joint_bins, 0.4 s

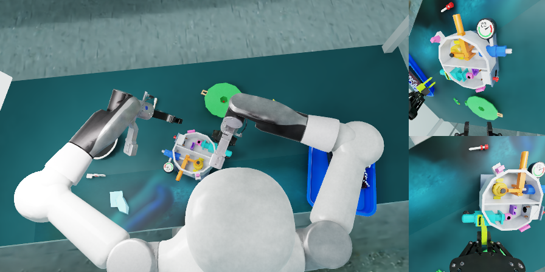R joints 93 30 -94 -96 7 1 79, 382 -31 193, -3 15 -99, 43 89 13, 8. L joints -96 50 102 -83 75 -57 16, 483 130 222, 10 -59 -80, 57 69 -44, 34. Camera 8 51 1260, 36 -2 -93, -9 -100 -1

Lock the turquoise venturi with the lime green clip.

141 103 98 146 131 136 125 0 124 126 135 142 79 135 80 129
